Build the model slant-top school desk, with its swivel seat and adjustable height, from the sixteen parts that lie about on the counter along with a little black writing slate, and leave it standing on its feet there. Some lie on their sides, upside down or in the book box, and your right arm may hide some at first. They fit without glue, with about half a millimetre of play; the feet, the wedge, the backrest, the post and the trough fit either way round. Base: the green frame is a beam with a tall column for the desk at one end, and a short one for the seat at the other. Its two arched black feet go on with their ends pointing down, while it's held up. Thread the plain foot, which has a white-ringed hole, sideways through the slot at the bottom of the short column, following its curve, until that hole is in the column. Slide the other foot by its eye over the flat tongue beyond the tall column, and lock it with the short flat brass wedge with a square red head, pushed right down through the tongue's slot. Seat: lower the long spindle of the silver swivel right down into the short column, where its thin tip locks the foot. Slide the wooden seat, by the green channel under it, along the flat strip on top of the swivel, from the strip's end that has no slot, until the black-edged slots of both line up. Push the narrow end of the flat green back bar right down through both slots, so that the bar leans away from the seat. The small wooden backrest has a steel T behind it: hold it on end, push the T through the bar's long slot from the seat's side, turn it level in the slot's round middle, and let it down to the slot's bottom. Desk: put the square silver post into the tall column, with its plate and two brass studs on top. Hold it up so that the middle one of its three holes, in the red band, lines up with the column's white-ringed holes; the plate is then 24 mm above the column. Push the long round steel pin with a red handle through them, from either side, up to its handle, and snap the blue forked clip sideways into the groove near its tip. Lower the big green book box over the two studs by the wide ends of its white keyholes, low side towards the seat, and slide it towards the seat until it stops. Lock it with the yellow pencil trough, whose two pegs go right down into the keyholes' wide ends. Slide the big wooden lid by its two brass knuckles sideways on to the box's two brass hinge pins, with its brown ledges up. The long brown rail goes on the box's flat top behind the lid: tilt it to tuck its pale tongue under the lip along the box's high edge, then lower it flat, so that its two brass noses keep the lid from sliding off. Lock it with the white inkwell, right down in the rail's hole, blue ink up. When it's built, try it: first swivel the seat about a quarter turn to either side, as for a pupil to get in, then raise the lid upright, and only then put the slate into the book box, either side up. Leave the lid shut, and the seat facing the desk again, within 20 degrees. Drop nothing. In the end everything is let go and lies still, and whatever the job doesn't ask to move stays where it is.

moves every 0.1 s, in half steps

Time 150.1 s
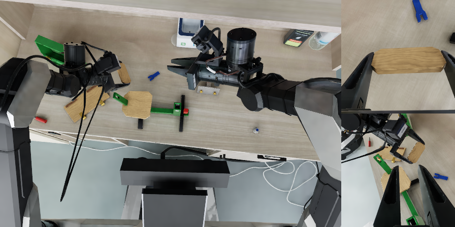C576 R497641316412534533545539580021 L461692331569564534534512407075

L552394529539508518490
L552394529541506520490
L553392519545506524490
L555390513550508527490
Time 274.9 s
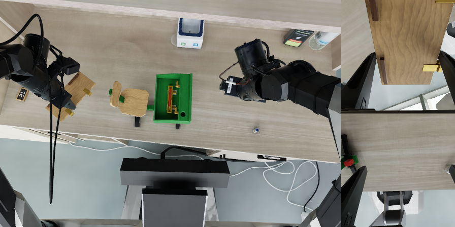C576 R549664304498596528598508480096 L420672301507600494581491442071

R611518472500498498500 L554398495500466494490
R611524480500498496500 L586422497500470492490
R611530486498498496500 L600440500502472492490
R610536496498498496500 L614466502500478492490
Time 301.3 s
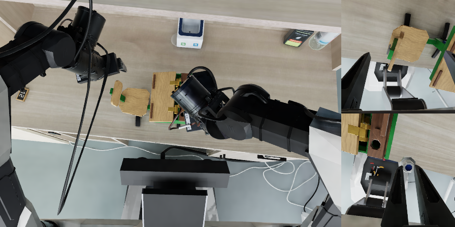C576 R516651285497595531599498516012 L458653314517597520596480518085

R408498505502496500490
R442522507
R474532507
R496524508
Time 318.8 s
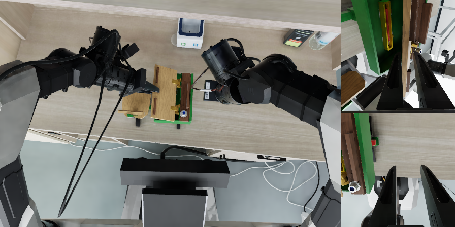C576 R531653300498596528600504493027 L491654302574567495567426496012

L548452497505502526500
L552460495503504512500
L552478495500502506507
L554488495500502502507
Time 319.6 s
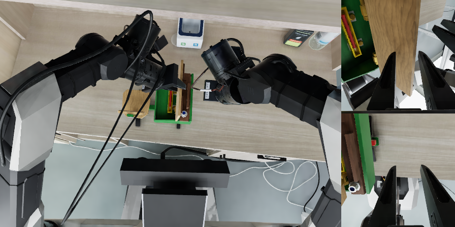C576 R531653300498596528600504493027 L507648301567574495573432493024

L506502500
L504502500
hold
hold
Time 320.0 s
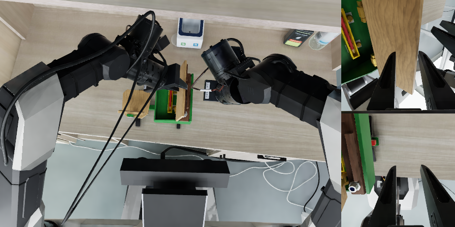C576 R531653300498596528600504493027 L507648301567574495573432493024

hold
hold
L500500498500500502506
L500500498500500502506
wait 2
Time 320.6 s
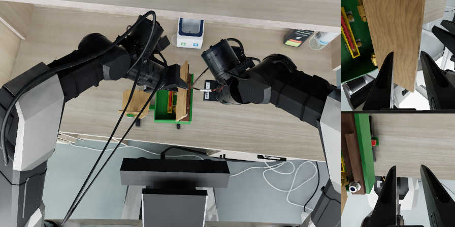C576 R531653300498596528600504493027 L507648301567574495574433493029

hold
hold
L490488503
L478478503
L458472508502504500540
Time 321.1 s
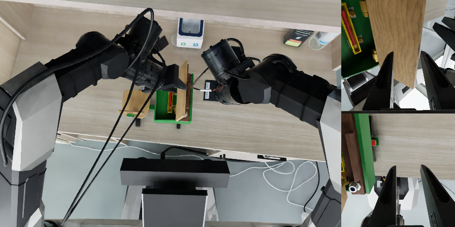C576 R531653300498596528600504493027 L506647300566575494575434494029

L441470513504508500540
L413498519508520508532
L393526518513532513513
L381542521511536517505
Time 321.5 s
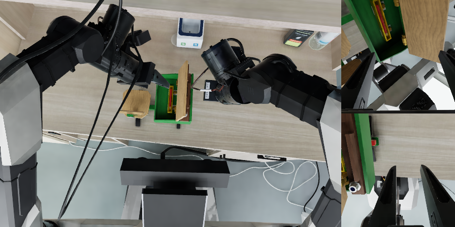C576 R531653300498596528600504493027 L491646302561578488575438476073

L383548518509536520500
L385548518509534518500
L385546516509534518500
L383546516511534519500
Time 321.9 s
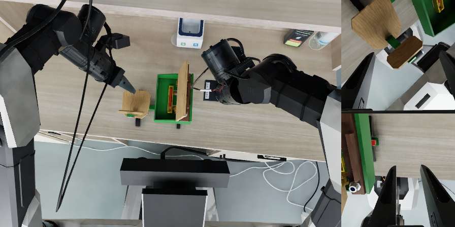C576 R531653300498596528600504493027 L466656305545587479570451447074

L383546518511536517500
L385546516511536517500
L383548516511536517500
L385546512509536518500
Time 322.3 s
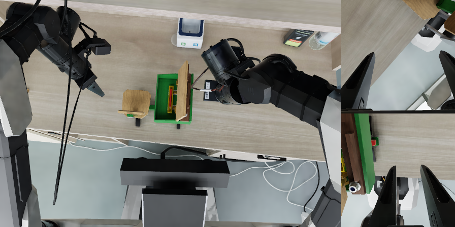C576 R531653300498596528600504493027 L444665309527594478555466424074

L385546512509536520500
L385548512509536518500
L385548512511536517500
L383548512511536517500
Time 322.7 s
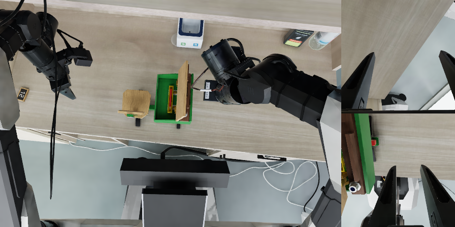C576 R531653300498596528600504493027 L421674311509598480534478409074

L384546510511536517500
L384544510513536517500
L384544508513536517500
L384542508513536517500
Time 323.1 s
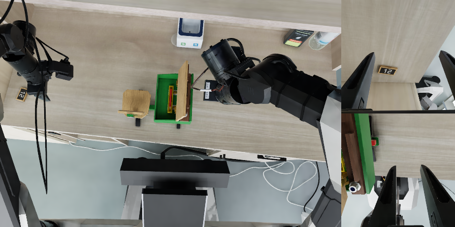C576 R531653300498596528600504493027 L399684314492599489508490401074

L384542510511536517500
L384542508511536517500
L384544508513536517500
L400542502509530516500
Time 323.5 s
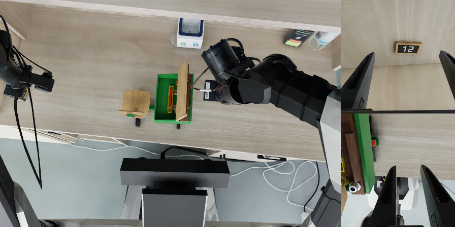C576 R531653300498596528600504493027 L380690318481598501483498402074

L416536501507524512500
L450520501504512508500
L476510497502504504500
L492502498
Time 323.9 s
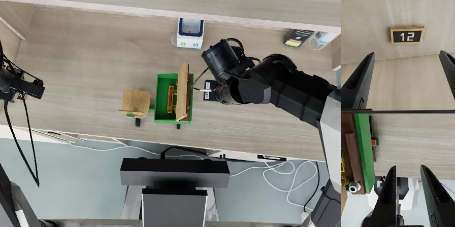C576 R531653300498596528600504493027 L369695318475597507472499404074

L496500500
hold
hold
hold
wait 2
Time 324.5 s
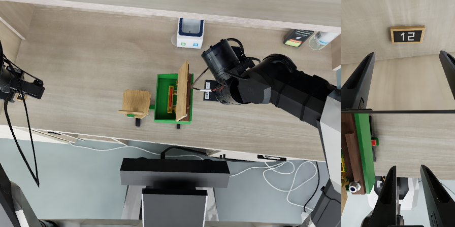C576 R531653300498596528600504493027 L369695318475597507472500404074

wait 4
L496512500
L492524498
L490540497
L488548497500500498500
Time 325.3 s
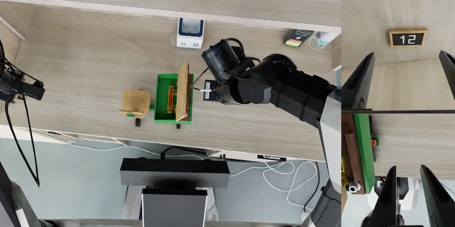C576 R531653300498596528600504493027 L367700318475596508472500404074

L490542501
L490532501
L494520502
L498514502
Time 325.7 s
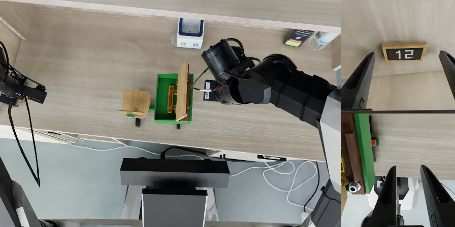C576 R531653300498596528600504493027 L365706317475597506472499404074

L498508504
L498506504
L500502504502500500460
L500502502500500500460
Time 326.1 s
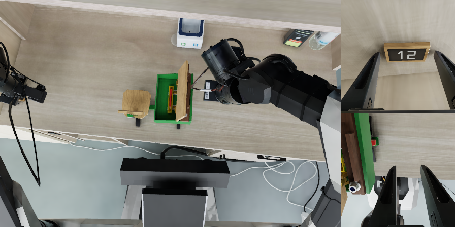C576 R531653300498596528600504493027 L365706318475597507472500404061

L500502502500500500460
L500502500500500500460
L502502500500500500460
L502502500500500500460
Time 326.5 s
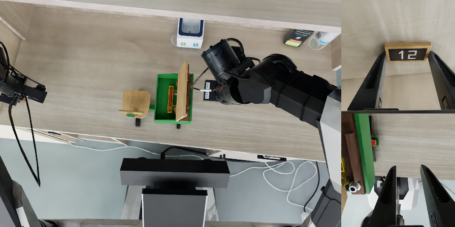C576 R531653300498596528600504493027 L365706318475597508472500404047

L506494500
L510484499
L514468499
L520456501
L516468503
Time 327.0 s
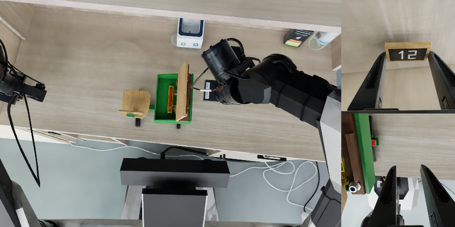C576 R531653300498596528600504493027 L367702318475597508472501404047

L508484502
L504496500
L504498498
L502498500
L502496500
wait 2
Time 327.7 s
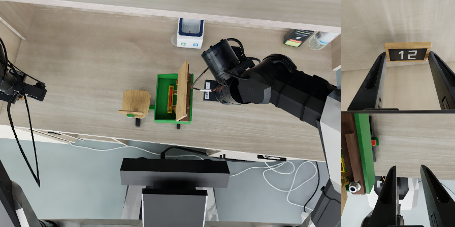C576 R531653300498596528600504493027 L368701318475596508472501404047

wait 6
L523486509504486496490
L545472520510470491490
L576462534515456487490
L593458545521444485490
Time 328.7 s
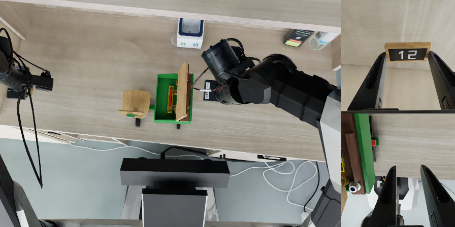C576 R531653300498596528600504493027 L378696321479597508501508400047

L604464542519440481490
L606468536517440481490
L606472528513440481490
L605474524513440479490
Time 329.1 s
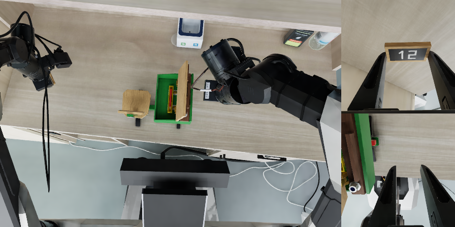C576 R531653300498596528600504493027 L398690326487599510548515414047

L607476518511438479490
L607476514509438479490
L609474508505440480490
L606472504505438480490
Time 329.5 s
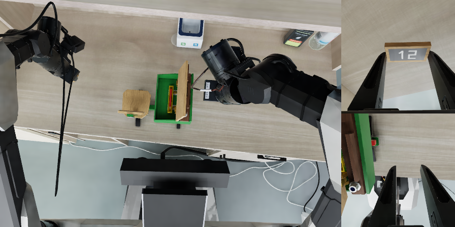C576 R531653300498596528600504493027 L416687328495599511581511443047

L606470498503438480490
L606470492501440480490
L605468486499438480490
L605468482497438480490
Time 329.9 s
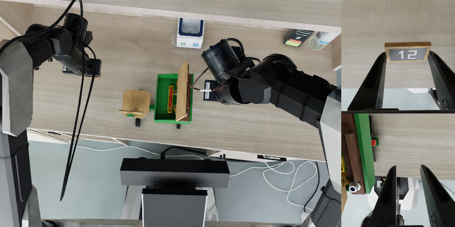C576 R531653300498596528600504493027 L438681325503599510600497495047

L603464476495438480490
L603464472493438480490
L600462468491438482490
L600462464489438483490
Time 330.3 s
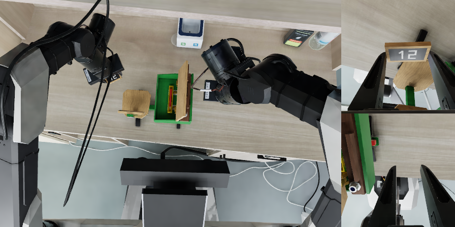C576 R531653300498596528600504493027 L457674319511599507589487544047

L596460459489440483490
L594460455487440485490
L590460453485440487490
L586462453483442487490
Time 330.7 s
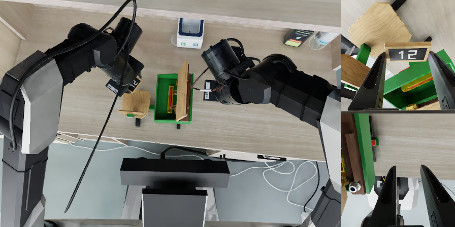C576 R531653300498596528600504493027 L473667311516599505561486578047

L579470450483444487490
L573476450483446489490
L569488446481448491490
L567496444479448491490
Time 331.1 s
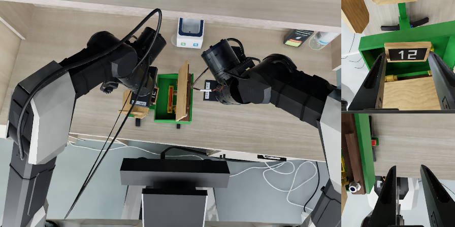C576 R531653300498596528600504493027 L487662301522597500522495597047

L546512463488470495490
L525524483496492498490
L508524498
L504520500
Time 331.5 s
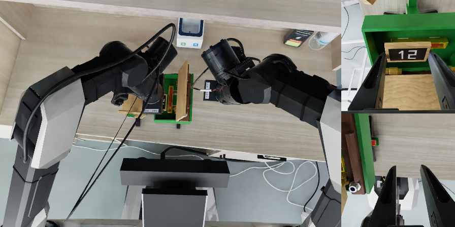C576 R531653300498596528600504493027 L493664296525597499508499600047

L502514502
L502510502
L502508502
L500506502
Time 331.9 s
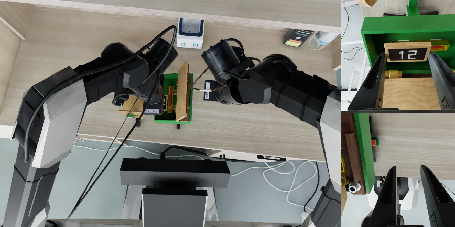C576 R531653300498596528600504493027 L494666296525597499508499600047

L500504502
L500504502
L500504502
L500504502
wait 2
